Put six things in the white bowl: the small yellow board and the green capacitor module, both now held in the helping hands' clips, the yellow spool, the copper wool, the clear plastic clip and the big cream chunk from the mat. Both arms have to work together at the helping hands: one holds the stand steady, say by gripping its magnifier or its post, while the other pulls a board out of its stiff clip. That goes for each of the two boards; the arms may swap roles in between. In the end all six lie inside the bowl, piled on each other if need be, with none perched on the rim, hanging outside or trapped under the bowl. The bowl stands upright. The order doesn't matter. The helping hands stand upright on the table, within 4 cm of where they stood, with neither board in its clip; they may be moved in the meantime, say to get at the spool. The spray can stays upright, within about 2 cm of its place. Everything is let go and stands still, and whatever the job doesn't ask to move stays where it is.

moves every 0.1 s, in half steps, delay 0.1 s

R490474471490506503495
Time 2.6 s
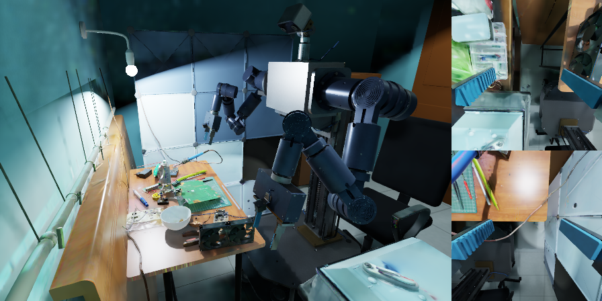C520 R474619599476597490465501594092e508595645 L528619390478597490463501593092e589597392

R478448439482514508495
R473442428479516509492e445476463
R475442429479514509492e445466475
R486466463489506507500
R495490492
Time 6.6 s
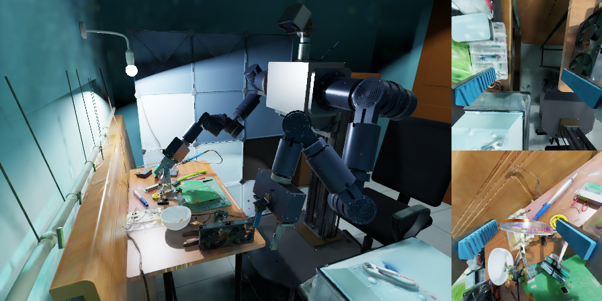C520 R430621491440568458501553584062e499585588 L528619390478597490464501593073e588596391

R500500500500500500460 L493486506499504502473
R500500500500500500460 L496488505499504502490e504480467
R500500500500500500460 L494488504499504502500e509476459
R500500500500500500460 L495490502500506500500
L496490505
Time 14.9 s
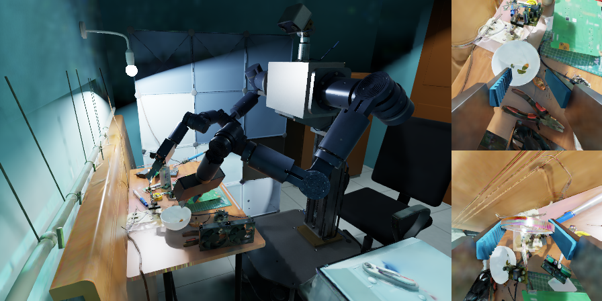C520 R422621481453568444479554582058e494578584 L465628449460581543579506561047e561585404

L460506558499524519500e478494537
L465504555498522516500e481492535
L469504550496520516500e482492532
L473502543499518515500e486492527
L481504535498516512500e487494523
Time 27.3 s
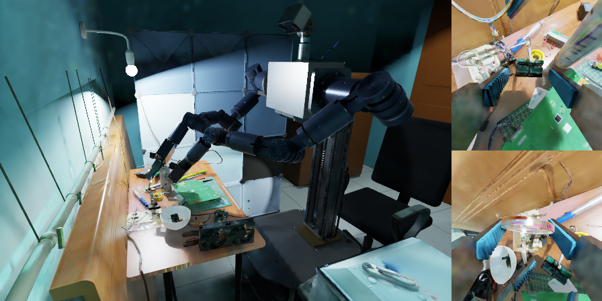C520 R422621481453568444479554582058e496579583 L439634489438577515524500597056e547574442

L490512505
L490510505
L493506502500500500460
L497500501500500500460
L500498500500500500461
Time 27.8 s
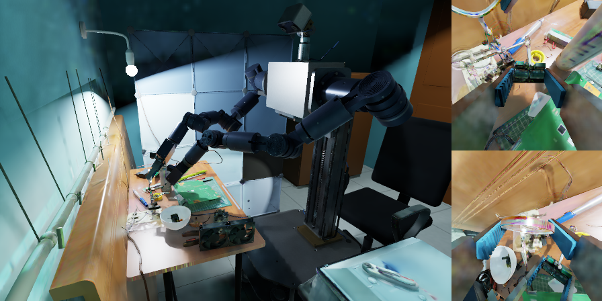C520 R422621481453568444479554582058e496579583 L437636490438577515525500597040e546571444

L500500500500500500461
L500502500500500500461
L507500498
L516500497
L518500498
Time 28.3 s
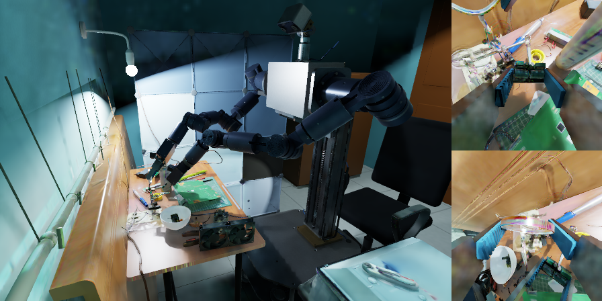C520 R422621481453568444479554582058e496579583 L438636490439577516525500597040e547573443

L516500497
L518496496
L517490495e516526497
L514490497e515522501
L511494498
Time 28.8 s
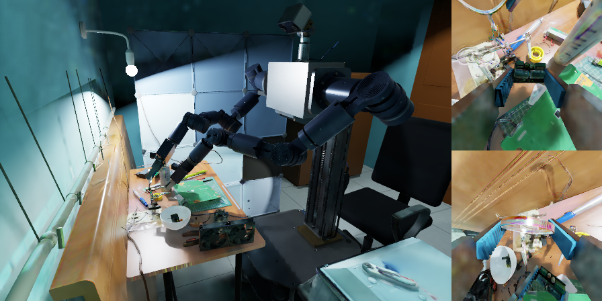C520 R422621481453568444479554582058e496579583 L442633489438577516525500597040e550578440

L508494495
L509492493500502500490
L509492493500504500490
L507494494500504500490
L507494494
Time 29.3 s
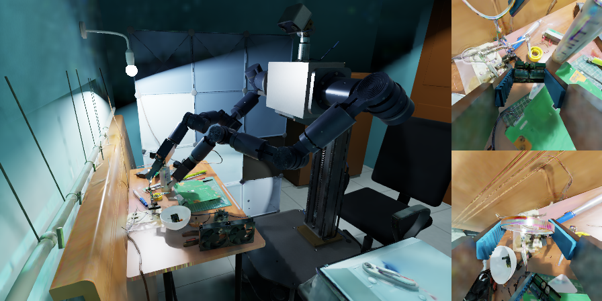C520 R422621481453568444479554582058e496579583 L444631488438577517527500596040e551581438

L507496494500502500490
L506496496
L504496495500502500490
L503496497
L503496497500502500490
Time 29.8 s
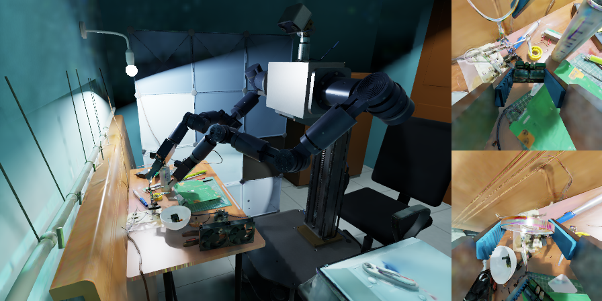C520 R422621481453568444479554582058e496579583 L445629486438577518528500596040e552582436

L503496497
L503498497
L503498497500502500490
L503498497
L503498497e506506507
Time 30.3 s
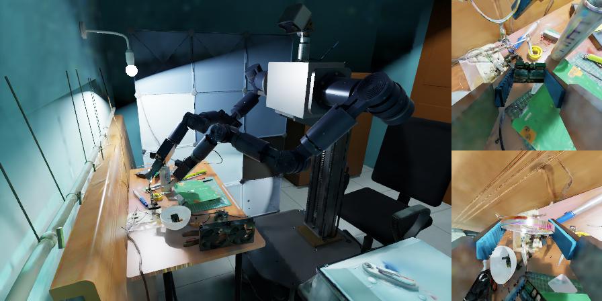C520 R422621481453568444479554582058e496579583 L446628486439577519530500595040e552582435

L503498499500502500490e506506507
L503498499
L503496497
L503496499
L503498499500502500490
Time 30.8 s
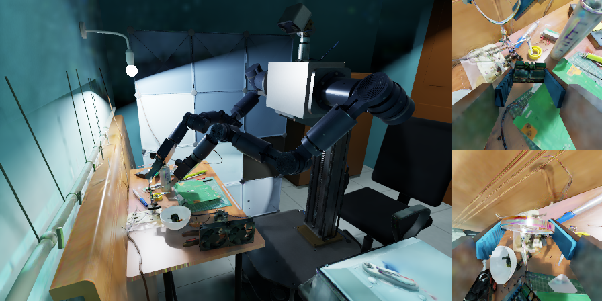C520 R422621481453568444479554582058e496579583 L447627485439577520531500595040e553583435

L503498497
L503498497
hold
hold
hold
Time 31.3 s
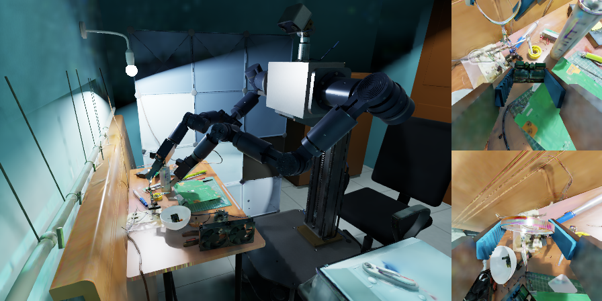C520 R422621481453568443479554582058e496579583 L447627485439577520531500595040e554584431

hold
L500506483e501502485
L503518441e509508448
L508528396500502500490e517512408
L516528370e528510384
L522520365500502500490e533502382
L523512385e533494399
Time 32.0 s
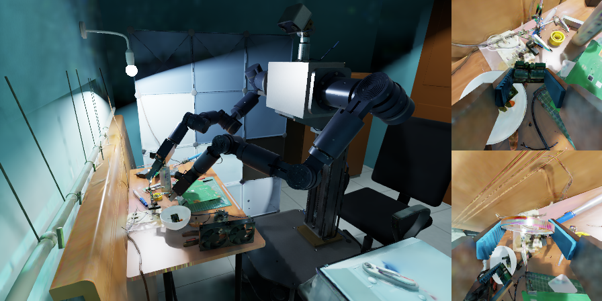C520 R422621481453568443479554582058e496579583 L451633458440577522533499594040e558586414

L518504428e522492436
L508500473e506496477
L502500494
hold
hold
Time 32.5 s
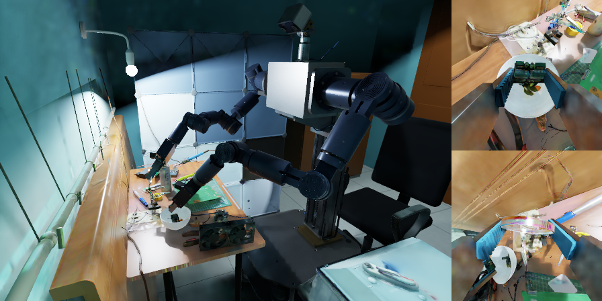C520 R422621481453568443479554582058e496579583 L454634449440577521533500594040e562586403

hold
L495510502
L492520504
L492522504
L491522501e502514524
L491522501e503516527
L493522506
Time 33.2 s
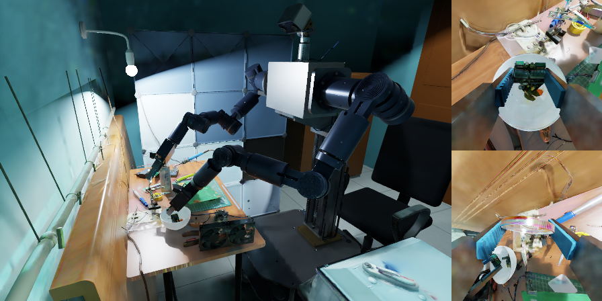C520 R422621481453568443479554582058e496579583 L451639449439577522533500594040e562587406

L492522504
L493522502
L495512502500502500514
L497502501500502500508
hold
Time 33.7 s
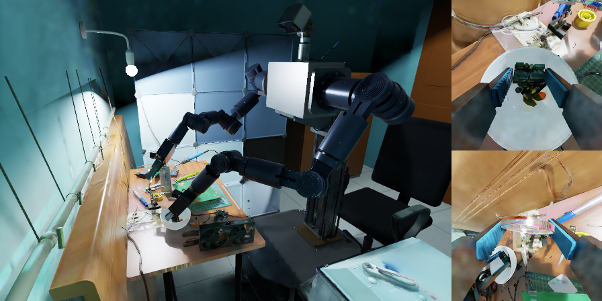C520 R422621481453568443479554582058e496579583 L450643450440577522534500594050e562588408

Le504506508
Le504506508
hold
hold
L513466494498498499500
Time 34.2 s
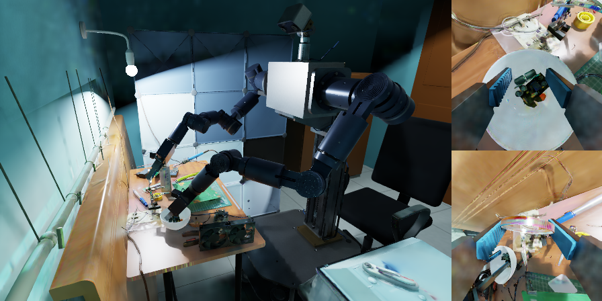C520 R422621481453568443479554582058e496579583 L449643450439576522534500594047e562588408

L524432492499498497500
L540436483497494490493
L555446478495488483493
L560450477494488481492
L560448475494488481493
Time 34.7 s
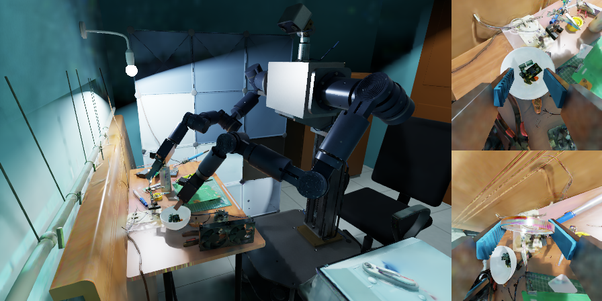C520 R422621481453568443479554582058e496579583 L462627446447584515526499596036e561585405

L560448475494488481491
L560448477494488481493
L533470486498494489500
L505494498
Le500506511
